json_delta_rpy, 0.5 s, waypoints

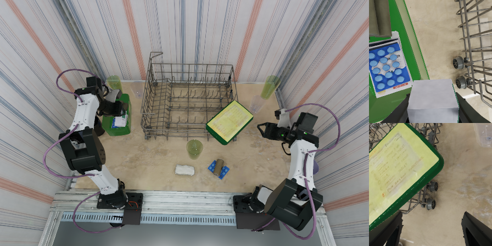R 296 -338 200, 67 39 -63, 14 -90 -40, 56. L 379 338 175, 33 -27 -90, -14 -96 23, 36. Camera -165 10 952, 54 1 -84, 2 -100 0

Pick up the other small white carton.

{"right": {"position": {"x": 24.7, "y": -53.7, "z": -65.8}, "rotation": {"roll": -9.8, "pitch": 21.4, "yaw": -10.4}}, "left": {"position": {"x": 41.5, "y": 38.5, "z": -21.9}, "rotation": {"roll": 9.9, "pitch": 11.1, "yaw": 16.0}, "grip": 0.37}}
